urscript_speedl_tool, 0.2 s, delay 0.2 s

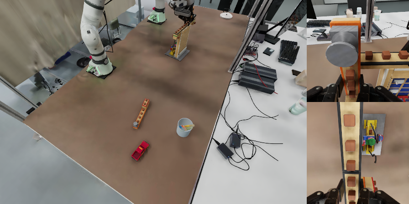R 273 568 1201, 16 96 23, -83 0 56, 31. L 311 596 1315, 69 51 -51, -60 0 -80, 32. Camera 850, -1 82 58, 100 1 0

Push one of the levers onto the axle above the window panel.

speedl(in_tool([-0.010, -0.022, -0.025, 0.05, -0.02, 0.08]), a=5) # right
rq_move(109) # right
speedl(in_tool([-0.022, 0.007, -0.012, -0.03, -0.06, 0.03]), a=5) # left
rq_move(125) # left
